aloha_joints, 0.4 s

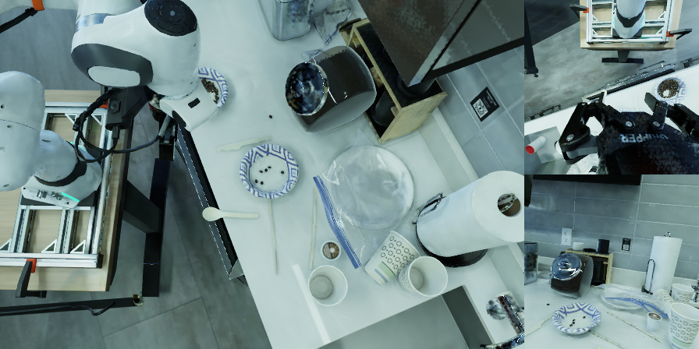R joints 0 -32 4 -139 -5 96 2, 329 -8 271, -22 -13 -97, -4 99 -12, 88. Camera 533 -333 1071, -1 30 -95, 100 2 0
[-0.005, -0.551, 0.062, -2.421, -0.092, 1.669, 0.035, 0.99]

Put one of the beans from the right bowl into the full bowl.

[-0.007, -0.428, 0.057, -2.403, -0.088, 1.811, 0.034, 0.50]
